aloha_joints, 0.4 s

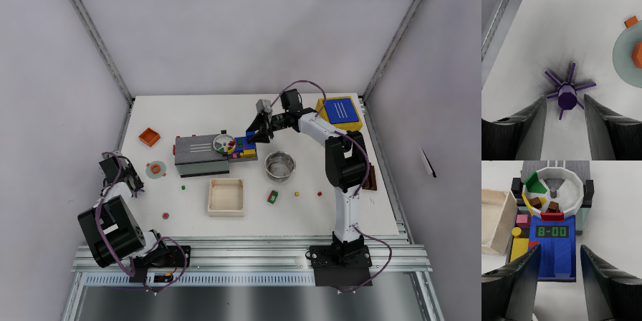R joints 19 123 94 -20 -72 -47, 411 -2 159, -11 96 -24, 99 12 1, 43. L joints 29 76 30 -3 -1 0, 261 454 45, 57 32 -76, 50 -87 0, 39. Camera -177 15 966, 51 2 -86, 0 -100 -2
[0.503, 1.327, 0.517, -0.059, -0.017, -0.003, 0.46, 0.325, 2.151, 1.636, -0.343, -1.251, -0.827, 0.50]

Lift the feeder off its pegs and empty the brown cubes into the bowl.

[0.505, 1.326, 0.519, -0.053, -0.014, 0.000, 0.47, 0.333, 2.166, 1.636, -0.333, -1.231, -0.832, 0.50]
